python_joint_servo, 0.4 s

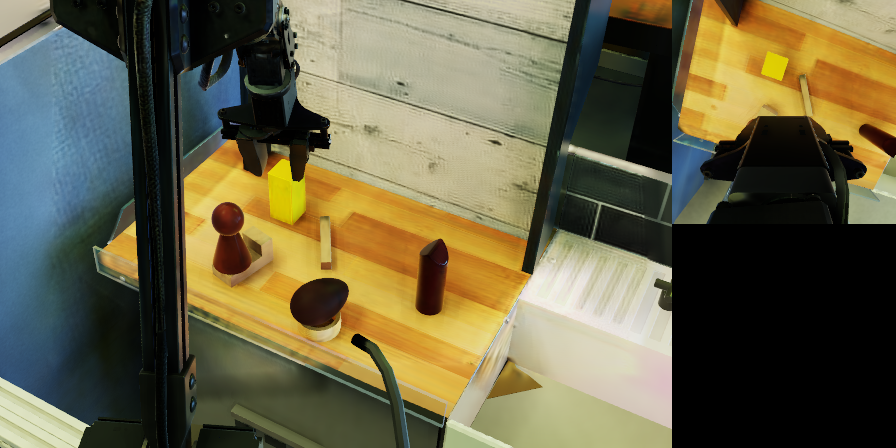R joints 26 20 11 -1 48 6, 338 160 120, 17 4 -98, 35 -94 2, 28. Camera -192 -222 604, 65 39 -65, 52 -86 0
arm.servo_j([0.457, 0.345, 0.185, -0.010, 0.842, 0.098])
arm.gripper.move(0.028)

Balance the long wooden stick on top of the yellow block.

arm.servo_j([0.355, 0.528, 0.054, 0.038, 0.883, -0.133])
